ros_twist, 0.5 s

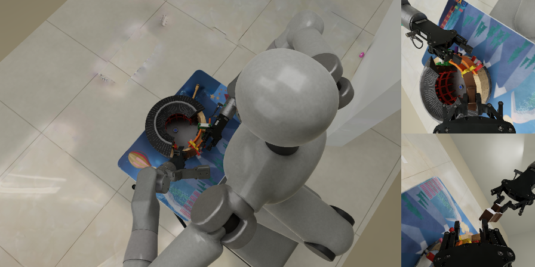R 215 0 173, -9 96 -25, 46 27 84, 40. L 246 100 219, 7 -60 -79, -59 62 -52, 14. Camera 14 285 1431, 19 -23 -95, -78 -63 0

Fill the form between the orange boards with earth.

right_twist: {linear: {x: -0.025, y: -0.068, z: -0.048}, angular: {x: 0.26, y: 0.85, z: -0.98}}
right_gripper: {position: 0.040}
left_twist: {linear: {x: 0.021, y: -0.119, z: -0.003}, angular: {x: 0.10, y: 0.68, z: 0.96}}
left_gripper: {position: 0.000}
